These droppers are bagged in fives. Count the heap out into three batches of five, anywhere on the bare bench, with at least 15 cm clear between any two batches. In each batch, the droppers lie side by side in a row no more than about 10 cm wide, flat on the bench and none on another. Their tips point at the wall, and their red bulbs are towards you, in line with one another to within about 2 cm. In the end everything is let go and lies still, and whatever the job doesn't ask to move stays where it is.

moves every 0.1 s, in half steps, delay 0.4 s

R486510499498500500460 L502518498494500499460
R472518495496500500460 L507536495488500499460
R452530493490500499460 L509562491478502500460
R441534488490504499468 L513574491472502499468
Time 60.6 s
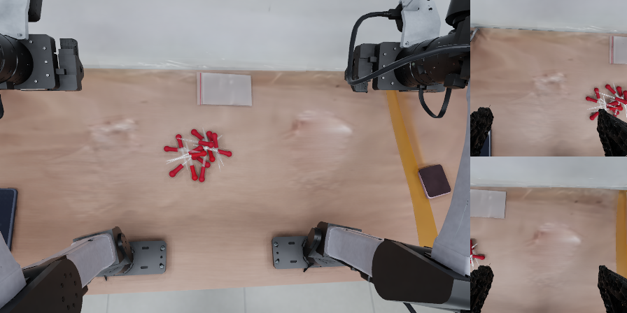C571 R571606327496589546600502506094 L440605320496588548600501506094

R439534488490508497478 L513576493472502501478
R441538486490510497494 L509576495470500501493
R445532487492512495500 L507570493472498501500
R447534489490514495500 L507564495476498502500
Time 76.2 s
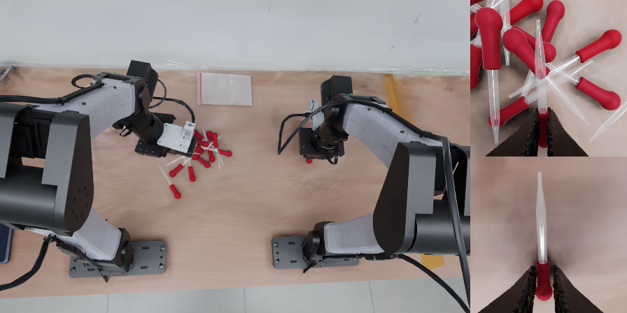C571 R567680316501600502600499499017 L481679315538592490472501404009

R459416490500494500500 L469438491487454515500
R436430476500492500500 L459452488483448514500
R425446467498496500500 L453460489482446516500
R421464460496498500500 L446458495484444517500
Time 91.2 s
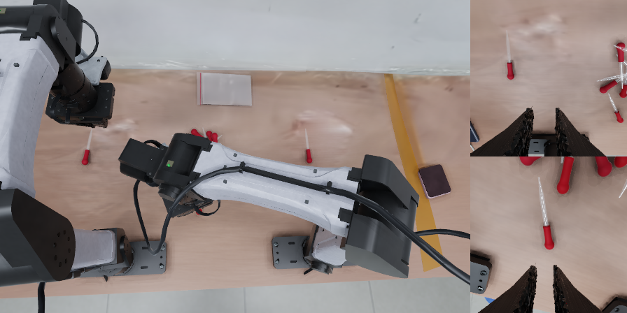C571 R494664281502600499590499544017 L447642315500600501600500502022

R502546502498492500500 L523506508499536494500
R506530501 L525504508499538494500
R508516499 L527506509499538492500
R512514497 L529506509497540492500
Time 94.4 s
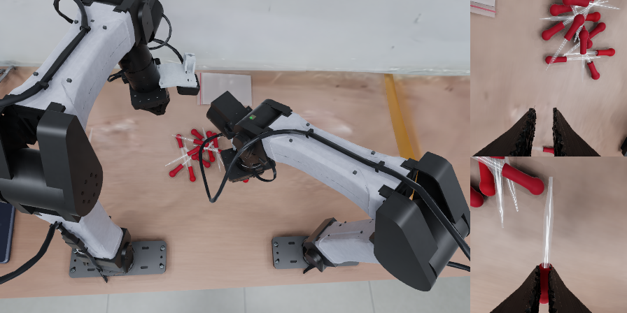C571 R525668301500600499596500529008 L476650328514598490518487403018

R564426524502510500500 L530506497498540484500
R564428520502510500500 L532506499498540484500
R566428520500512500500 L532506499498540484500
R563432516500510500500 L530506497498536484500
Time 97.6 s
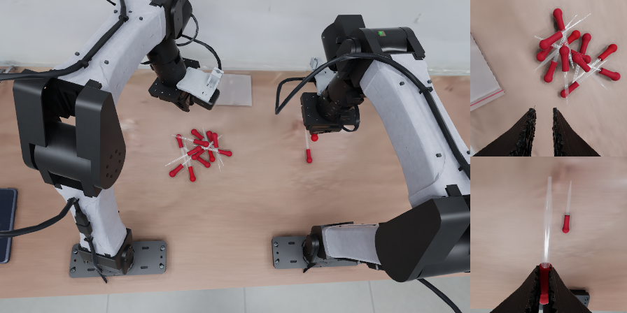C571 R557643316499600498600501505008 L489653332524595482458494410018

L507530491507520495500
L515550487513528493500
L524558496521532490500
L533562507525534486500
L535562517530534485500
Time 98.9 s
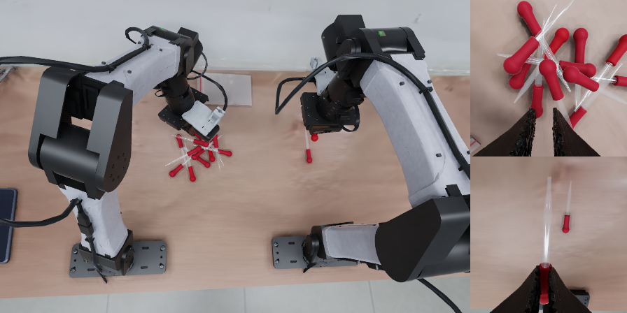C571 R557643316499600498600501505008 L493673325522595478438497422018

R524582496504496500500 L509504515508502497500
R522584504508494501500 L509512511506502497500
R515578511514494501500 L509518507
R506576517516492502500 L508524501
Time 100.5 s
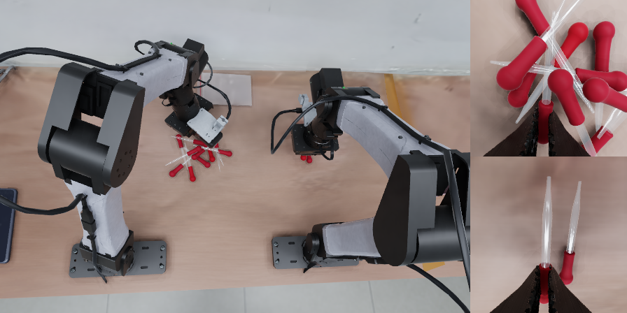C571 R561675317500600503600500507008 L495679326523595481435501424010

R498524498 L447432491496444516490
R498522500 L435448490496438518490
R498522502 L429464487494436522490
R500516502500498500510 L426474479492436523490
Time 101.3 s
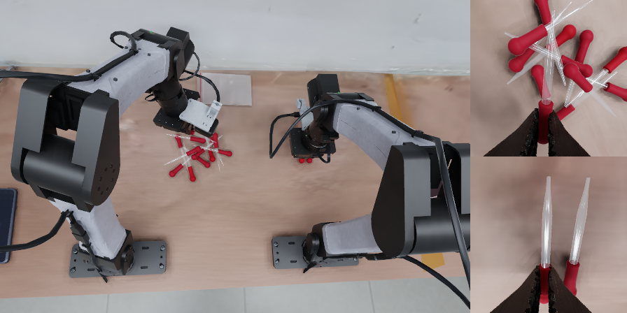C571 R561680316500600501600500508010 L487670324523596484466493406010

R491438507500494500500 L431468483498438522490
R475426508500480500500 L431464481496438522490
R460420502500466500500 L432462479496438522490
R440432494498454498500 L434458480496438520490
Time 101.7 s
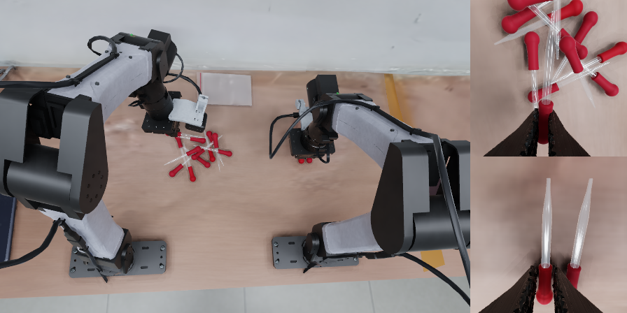C571 R561680316500600501600500508017 L479669322520597486493487401010

R433446490496448498500 L436456478496438520491
R429462487496448498500 L438456476498440520490
R429472487496448498500 L438456476498440520491
R429478491496450498500 L438456476496440520490
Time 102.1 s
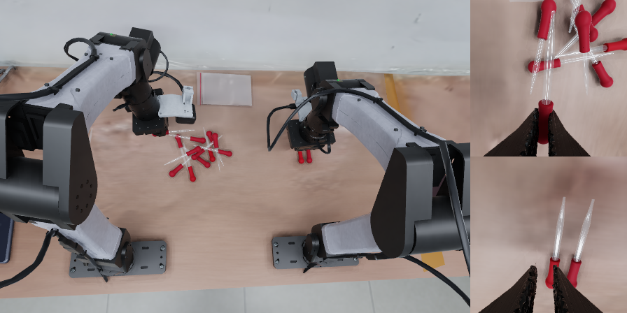C571 R556672319500600501598500521017 L472666321517598489520486403010

R428484493494450495500 L438456476496440518490
R428488493492450495500 L440456476498440518491
R428488493494450495500 L442452480500442518490
R430488493494448495500 L444450481502444518491
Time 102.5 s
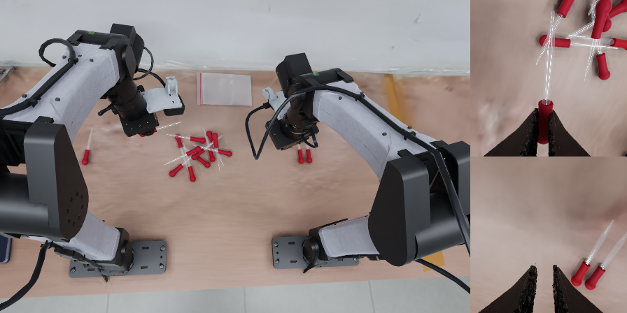C571 R543668318499600501588500548017 L466662320515599492545486412010

R430488493494448495500 L444452481500444518491
R430486493494448495500 L443452485502444518491
R430486493494448497500 L443450487504444516491
R433480492494448497500 L443446490506446517491
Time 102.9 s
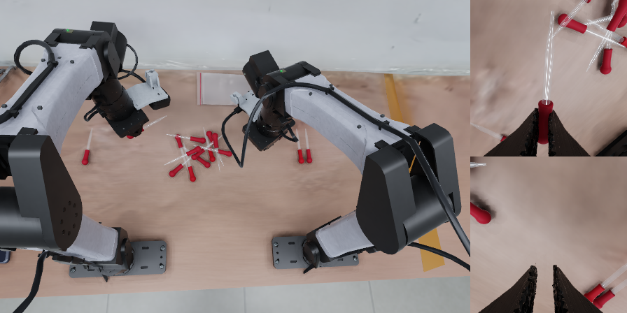C571 R530668318500600500572500569017 L460659318512599493566487426010

R433474490494448497500 L443444490506446517491
R435464488492446495500 L445444491506448517491
R437456486492446495500 L447446489506448517491
R443452485490446495500 L447448487506450517491
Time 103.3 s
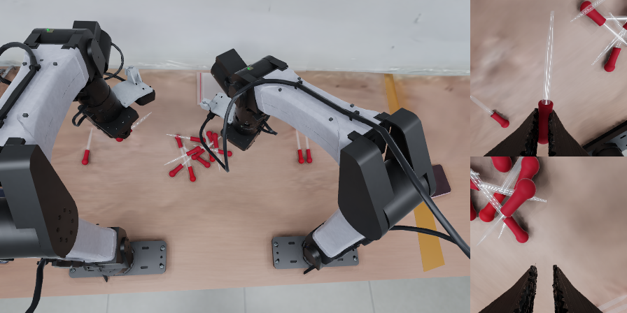C571 R518667319500600499551501586017 L454656316511599493582488444010

R448452481490446495500 L447448487506450517491
R450454479489446493500 L447448487506450517491
R454456478489448493500 L449448487508452517491
R470468477489460493500 L459454488507462515491
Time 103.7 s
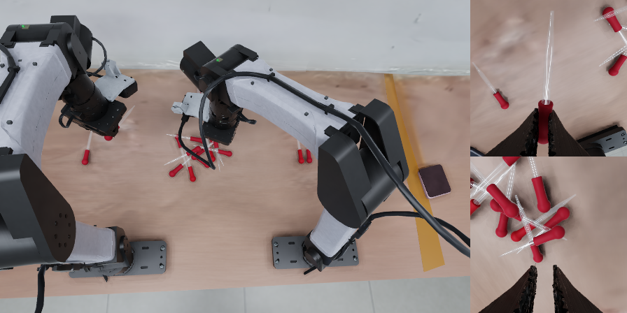C571 R505662320500600500526500596017 L449653315509600495592490463010

R480474474489466493500 L461456488507466515491
R484476474489468493500 L463458490507470515491
R480476478488470495500 L463458490507472515491
R480478480490474495500 L465458491509474515491
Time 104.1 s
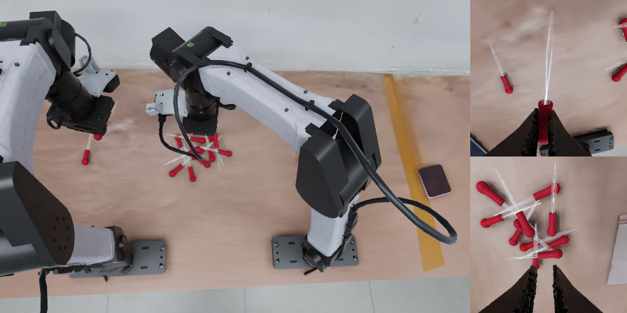C571 R496655320500600500502500600017 L445650314507600497598493481010

R488482479490480495500 L467460491509478515491
R494486479491484493500 L469462491509480513491
R494486479491486493500 L469462493507482513491
R492486481492486495500 L469462493507482513491
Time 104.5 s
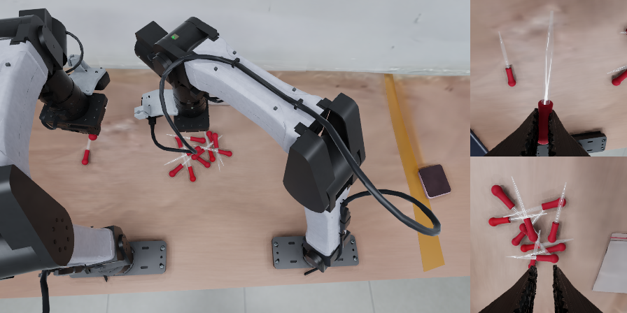C571 R492652320501600499488501599017 L443648314506600497599494490010

R490486481492486495500 L469462493507482513491
R490486481492486495500 L469464491507482513491
R494488481492490495500 L471466491507484513491
R502494480492494495500 L473466491507486513491
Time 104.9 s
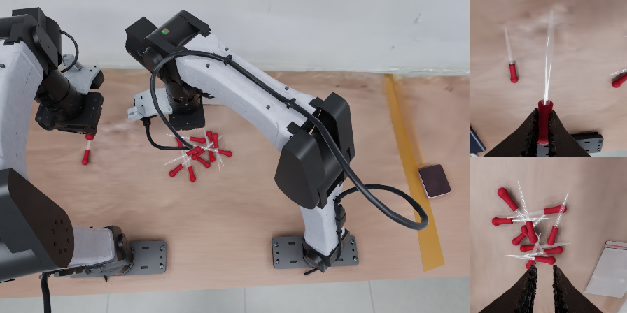C571 R490651320501600498482502598017 L442647313506600498600494495010

R506496480492496495500 L475466494507490513491
R506496482492498495500 L475466494507490513491
R506496482492498495500 L475466494507490513491
R504496482492498495500 L475468494507490513491
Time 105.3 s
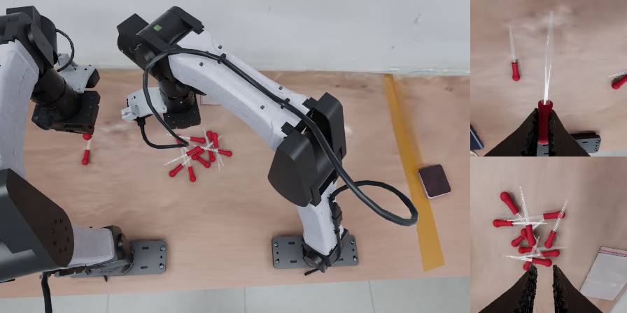C571 R488650320502600498477502597017 L441647313506600498600494498010

R502496484494498497500 L478472494507492511491
R499498488 L486484495503494508491
R499498492 L494494497
hold
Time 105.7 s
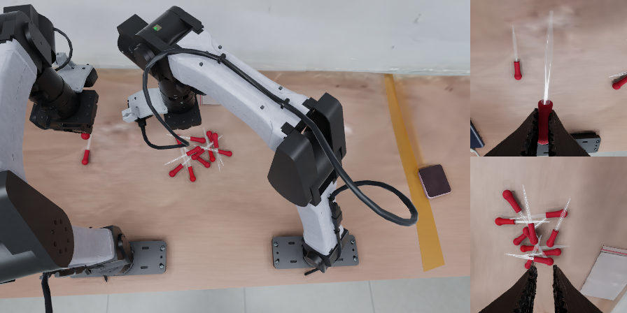C571 R489649319503600497477504597017 L439645313503600500600497500010

hold
hold
L502502502
L502502502
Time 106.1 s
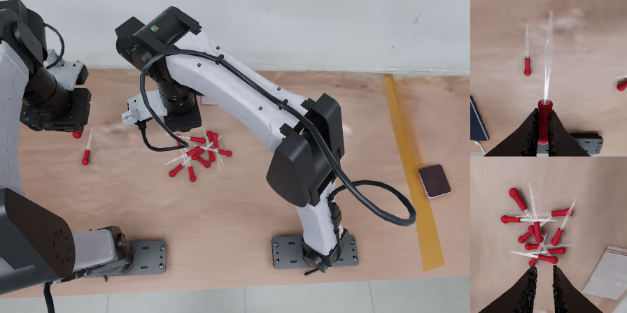C571 R489649318504600495476506597017 L438642312500600501600500503010

L502502502
L502502502
hold
hold
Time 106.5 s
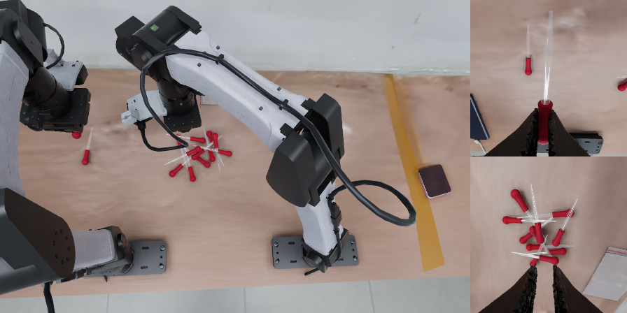C571 R488649317504600495476506597017 L438642312499600501600501504010

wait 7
R511504507501508508500
R523506514504516516500
R544510522506522523500
R557492538513528533500
R536492542518530542500 L492522497502500500491
R512510537520528544500 L482542494
R483538527517526536500 L477568490504500500491
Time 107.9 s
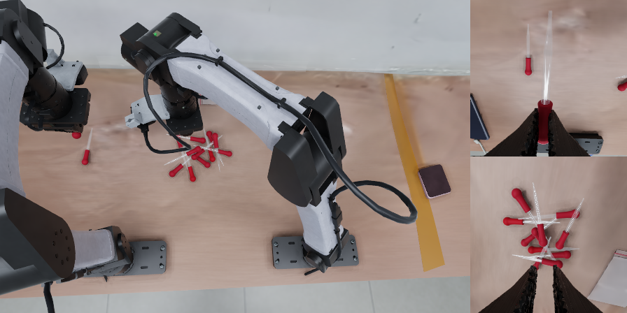C571 R492655316504599490480510597017 L438642312499600501600501504010

R466558521513526529500 L471580487506500501491
R458558524512530525500 L478582498510500501491
R458556524510532521500 L485576509514500503491
R460550520508524517500 L490574517516502504491
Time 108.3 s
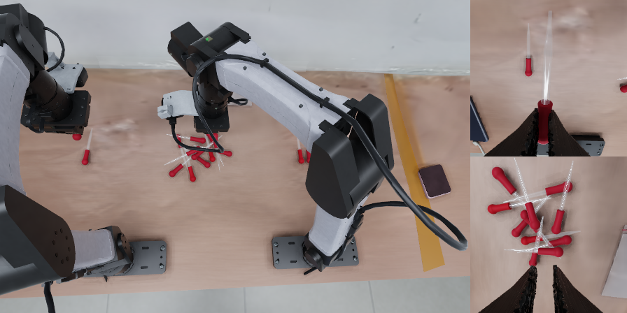C571 R501659320490599494492505600017 L436647311500600499600500505010

R466552515505518511500 L492578517514500503491
R477540508503512506500 L492580517512500503491
R485524507503510506500 L492584517510498503491
R492510503503508506500 L493576515508498503491
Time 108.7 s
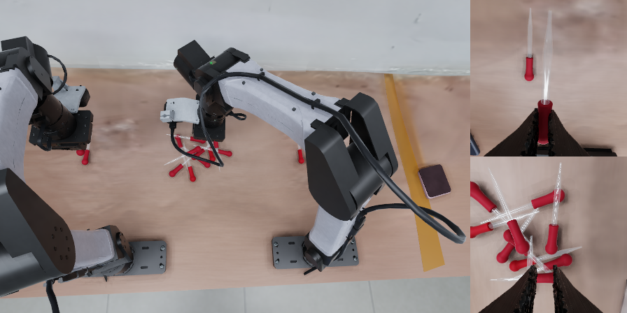C571 R497669322483598499503502600017 L434660308500600499600500506010

R496506504504506504500 L493564513508498503491
R496506500502506504500 L493540511508500503491
R498506500502506504500 L495524508506500503491
R496510500 L496514502
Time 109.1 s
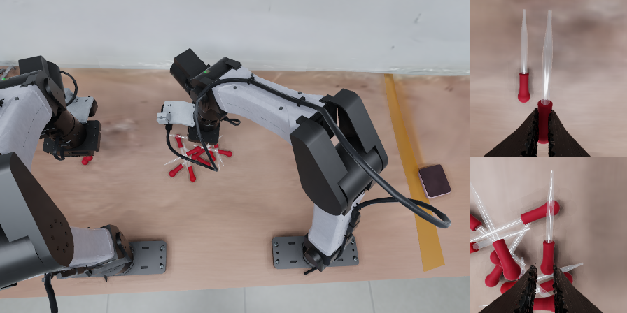C571 R495673322482598499506502600017 L434672309500600501600500506010

R492512503 L498512496
R489514505 L501512494
R490518503 L501512492
R492526499 L501518494
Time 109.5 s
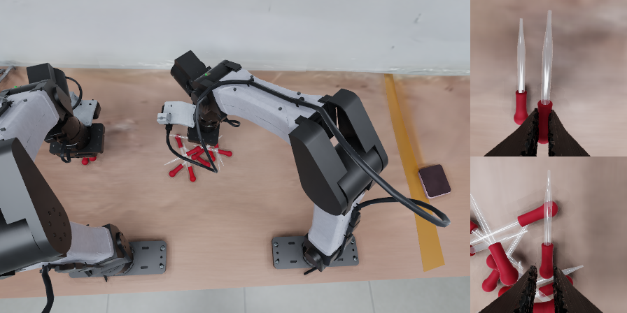C571 R495675322481598500508502600017 L433675312499600504600501506010

R494530497 L498520498
R494530499 L498522500
R494530499 L498522502
R494522499500500500489 L498516502502498500514
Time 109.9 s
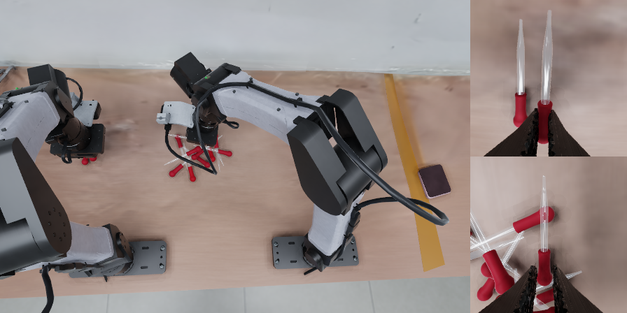C571 R494676323479598502509500600017 L434677311499600504600501506010

R496518500500500500489 L498510502502498500509
R496500500500500500493 L498492502502498500506
R500486498 L498478502
R506464497 L504458504500504500500
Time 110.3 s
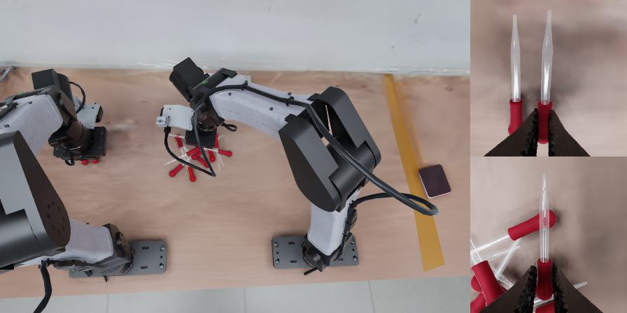C571 R493680323480598501509500600013 L434680311499600504600501506011

R508442499 L505436511502508500500
R528426497496514498491 L519424514502524500500
R546412498494528497491 L529422511502540502500
R569418497494542495504 L548434503500552502500
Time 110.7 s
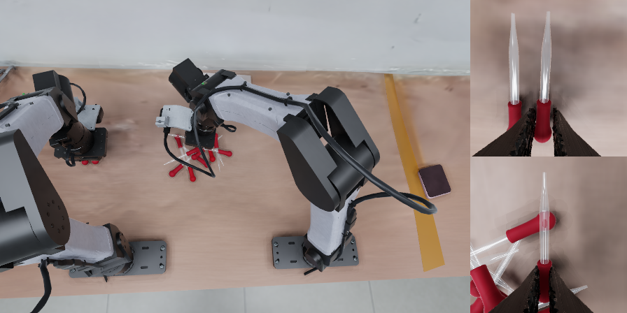C571 R493680323479598502509500600010 L434680311499600503600500506018

R585434498492550495500 L558448500496558502500
R593456493493552493500 L562460498496558502510
R600476483489552489490 L562466500498558502510
R598482481489552489491 L562468502500558502506
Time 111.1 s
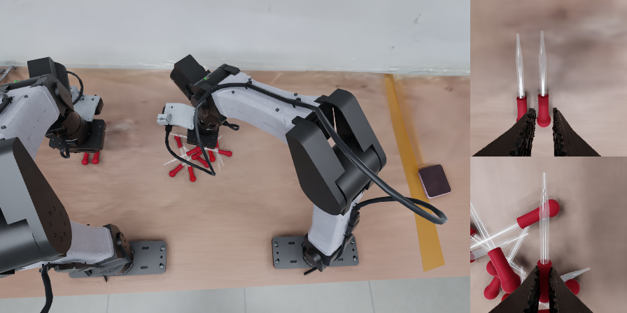C571 R497673322481598500518504598009 L436672314499600505600502493018

R594478487491552489504 L560470504502558502500
R591470489495550489500 L560470506504558500500
R587464490497548488500 L560470508504558500500
R584458488497546488490 L560470508504558502500
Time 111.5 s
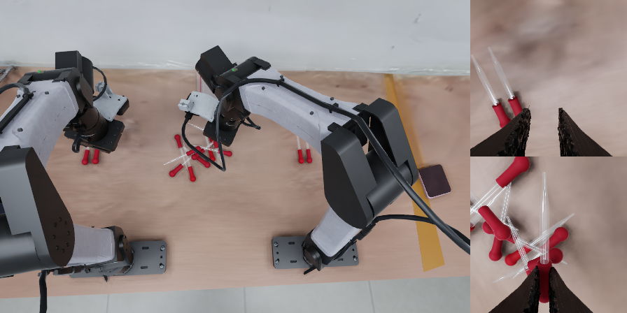C571 R509670321483599499542508590009 L446670314500600502594501465028

R582454486495546485491 L562470508504558502500
R582454486495544485504 L560472506502558502500
R580452484495542485500 L558474506500558502500
R576452483495540485500 L558478506500558502500
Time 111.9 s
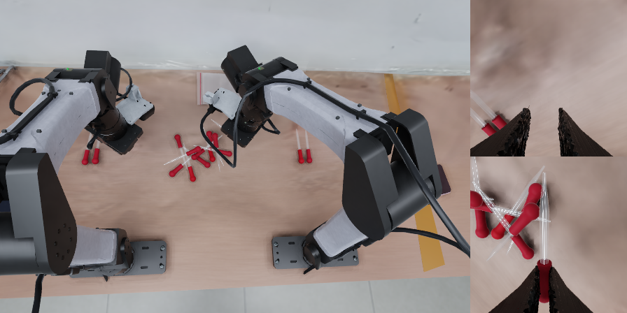C571 R519667321485599499563511577009 L455670315501600502580501440028

R574450483495538485490 L558482504498558502500
R570450485497538486491 L558488500496558504500
R567448488499536486504 L558488500496558504500
R563444492501534486500 L560484502496560504500
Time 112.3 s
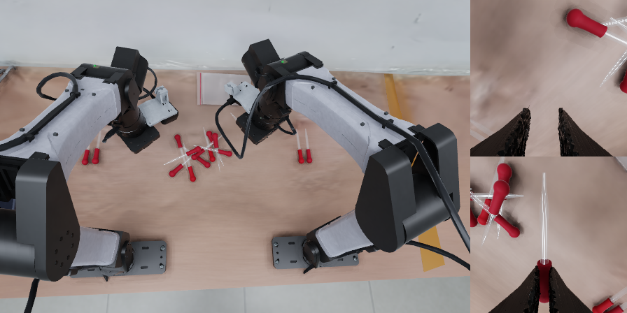C571 R528663320487599498578511562009 L465668317502600505560503420028

R561442494503534486500 L558480502496560504500
R561444492503532488490 L556474501496560504500
R561446490501532488491 L555472497496560504500
R559448490501530486504 L551466495494560503500
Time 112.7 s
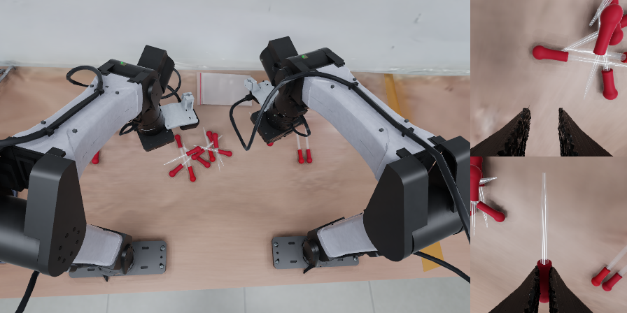C571 R536659318490599496588510547009 L475668318502600504535503406028

R557448491501528486500 L549464493493560505500
R555450489503526486500 L547460492493560505500
R555450487503526486490 L547460488493560505500
R555450487503526488491 L545460488493560507500
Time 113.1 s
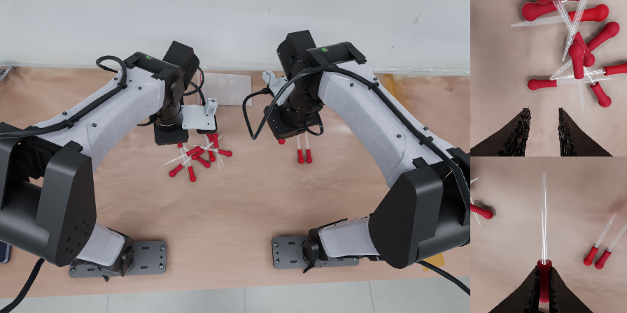C571 R542655318492600497594509533009 L484665320503600505507504400028

R553450487503526488504 L544460486493560507500
R551452489503524488500 L544460486491560507500
R548454486503522486500 L540460486491560507500
R539460488503516488490 L526470484491544507500
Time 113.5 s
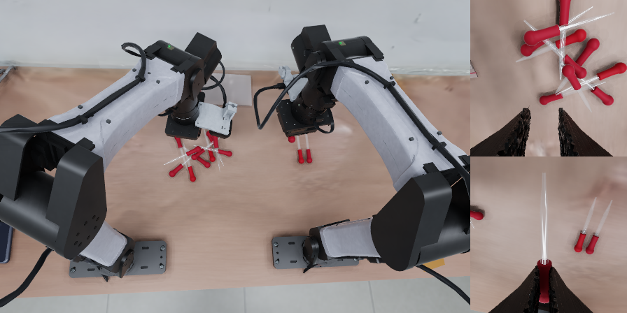C571 R547651318494600497598507521009 L492660322504600505480505402028

R535462487503512488491 L520474482491540507500
R533464487503510488504 L518478480491538507500
R531466489503508490500 L522476484493536507500
R531466489505506490500 L520478484493532505500
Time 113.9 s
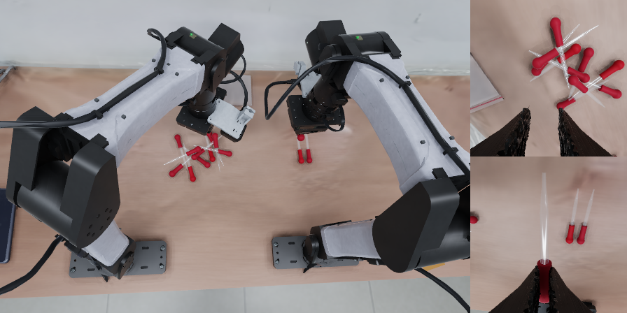C571 R552648318495600497599505510009 L500654323504600505455506411028

R529468491505506490490 L514480481493528505500
R527468491505504490491 L510482483493524505500
R525468490505504490504 L512482483493522505500
R525468490505504490500 L516482483493522505500
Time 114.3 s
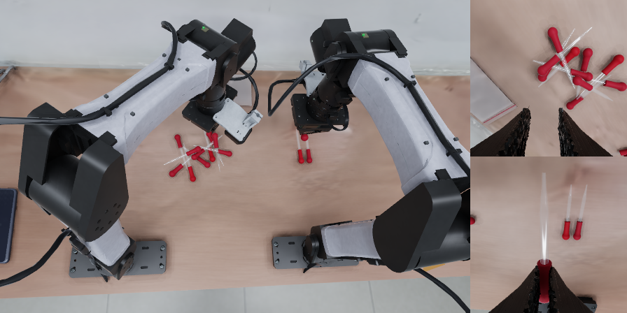C571 R553648318496600496600504507009 L504652323504600504442505419028

R525468490505504490500 L516482483493520505500
R525468490505504490490 L510486481493516505500
R525468490505504490491 L502490480493510505500
R525470490505502490504 L498492480493508505500
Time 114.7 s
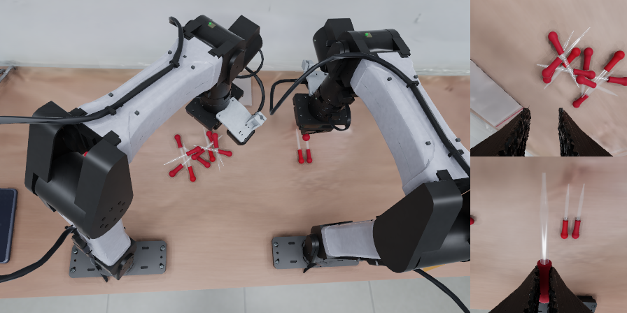C571 R554647318496600496600504506009 L506650324504600503435505424028

R521474492505502492500 L498492482493506505500
R513486493501500494500 L500492482493506505500
R506496497498500496490 L500492482493506505500
L499492486495506506500
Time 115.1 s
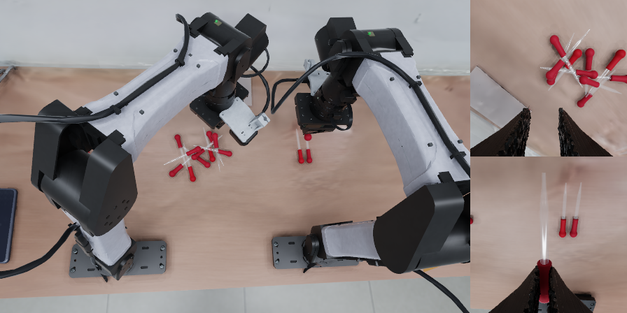C571 R555645317497600498600503505009 L507650324504600503432505427028

R500504500500500500504 L499496490496504504500
R498504502 L496498496
R498504502
R498504502500500500490
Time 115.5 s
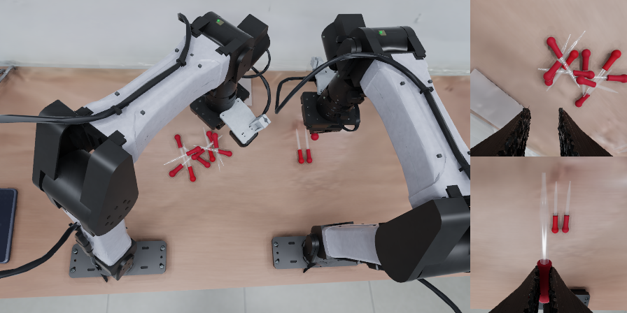C571 R557643316500600498600500504009 L507649322502600501430503428028

R498504502
R498504502500500500504
R498504502
R500504502
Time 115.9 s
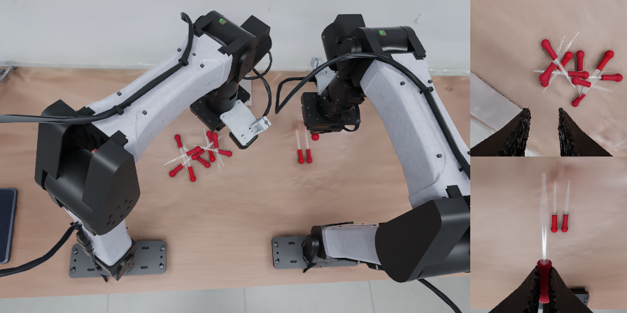C571 R557643316500600498600500504009 L507649321501600500430500429028

R500504502500500500490
R500504502
R500502502500500500504
R500504502
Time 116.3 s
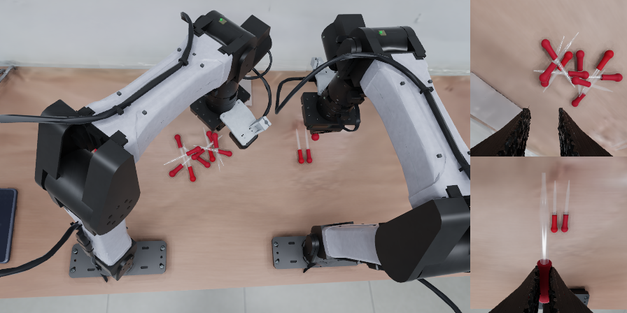C571 R557643316500600498600500504009 L507649321501600500430501429028

hold
R500502502500500500490
hold
R500502500500500500504
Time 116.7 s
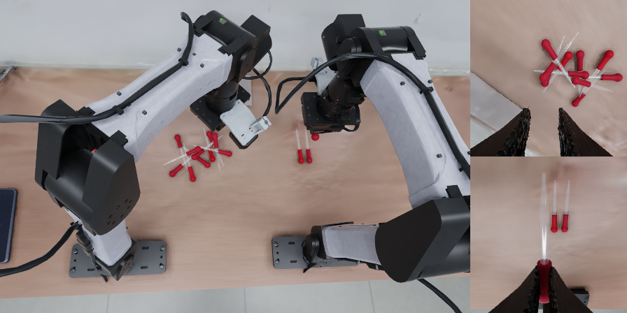C571 R557643316500600498600500504009 L507649321501600500430501429028

hold
L514496503497510510495
R500502500498500500490 L525492506494520518495
L526510502489528527500
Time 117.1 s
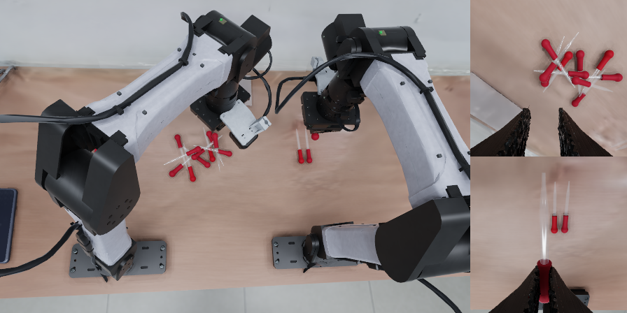C571 R557643317500600499600500504009 L507649321501600500430501429028

R500502500500500500504 L515532487483534533500
L488550477483536529500
L474556477488536523500
R498516498500500500490 L468566479489534515500
